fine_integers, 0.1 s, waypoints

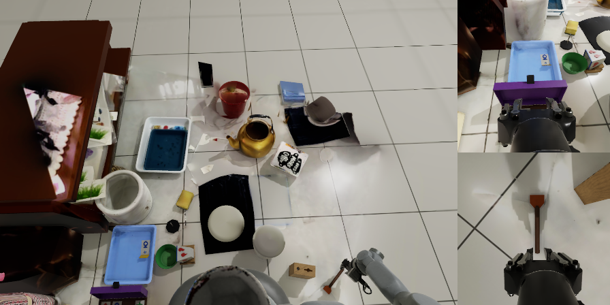R 194 -576 45, 0 0 -100, 73 68 0, 24. L 76 509 186, 57 -1 -82, -1 -100 0, 52. Camera 66 -1 1542, 48 -2 -88, -4 -100 0
19361,-57586,4534,-12554,-28798,-55,2427,7636,50945,18635,29941,-162,9358,5212

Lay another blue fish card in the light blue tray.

19391,-57533,4518,-12560,-28798,-257,2424,5252,51890,16956,30009,-65,9272,5173
